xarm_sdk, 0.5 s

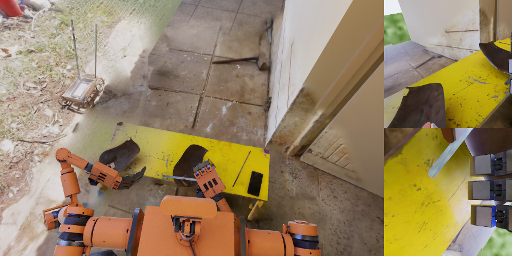R 407 -54 57, 33 -9 -94, -89 30 -34, 40, tips -136 -55 129, -141 -101 131, -117 -128 128, -95 -154 115. L 401 426 170, 93 -1 -36, 12 -94 31, 121, tips -132 38 143, -217 178 106, -191 209 105, -162 233 93. Camera -133 -17 1412, 55 4 -83, 8 -100 1
right.set_servo_cartesian([407.1, -53.7, 57.0, -160.1, 1.1, -108.2])
right.set_gripper_position(302)
right.move_thumb(-135.8, -54.6, 128.8)
right.move_index(-140.5, -100.5, 130.6)
right.move_middle(-117.4, -127.9, 127.9)
right.move_ring(-95.2, -153.6, 115.1)
left.set_servo_cartesian([401.1, 425.9, 169.9, 139.2, -61.4, 44.1])
left.set_gripper_position(850)
left.move_thumb(-131.6, 38.1, 143.0)
left.move_index(-217.1, 178.4, 105.9)
left.move_middle(-191.4, 208.8, 104.7)
left.move_ring(-161.6, 232.9, 93.2)

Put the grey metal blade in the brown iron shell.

right.set_servo_cartesian([407.0, -53.6, 56.8, -160.2, 1.2, -108.2])
right.set_gripper_position(273)
right.move_index(-136.7, -97.3, 129.3)
right.move_middle(-113.5, -124.5, 127.0)
right.move_ring(-91.5, -150.1, 114.3)
left.set_servo_cartesian([401.0, 426.0, 169.8, 139.1, -61.4, 44.3])
left.move_thumb(-131.5, 37.7, 143.2)
left.move_index(-216.7, 178.2, 106.3)
left.move_middle(-190.7, 208.2, 105.4)
left.move_ring(-161.3, 232.7, 93.5)
